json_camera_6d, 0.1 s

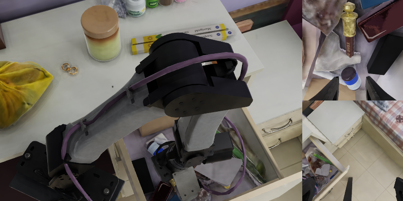R 412 -34 477, 18 3 98, 91 37 -18, 90. L 46 165 897, -13 30 94, -87 42 -26, 30. Camera 716, 1 -47 -88
{"right": {"position": [0.412, -0.034, 0.477], "rotation": [0.369, -0.928, -0.043, 0.912, 0.370, -0.177], "gripper": 0.090}, "left": {"position": [0.046, 0.165, 0.897], "rotation": [0.475, 0.856, -0.204, -0.869, 0.421, -0.258], "gripper": 0.030}}

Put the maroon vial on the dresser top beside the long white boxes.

{"right": {"position": [0.412, -0.034, 0.477], "rotation": [0.369, -0.928, -0.043, 0.912, 0.371, -0.176], "gripper": 0.090}, "left": {"position": [0.054, 0.172, 0.904], "rotation": [0.478, 0.839, -0.260, -0.874, 0.427, -0.232], "gripper": 0.030}}
